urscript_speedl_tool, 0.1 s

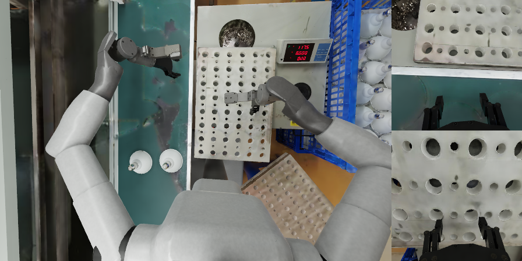R 183 796 87, -1 100 0, -3 0 100, 59. L -156 741 238, 53 85 4, 9 0 -100, 59. Camera 818, -10 99 -6, 100 10 0

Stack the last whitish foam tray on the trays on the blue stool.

speedl(in_tool([0.120, 0.134, 0.031, 0.02, 0.00, 0.19]), a=5) # right
rq_move(43) # right
speedl(in_tool([-0.004, 0.001, -0.002, 0.00, 0.00, 0.00]), a=5) # left
rq_move(45) # left
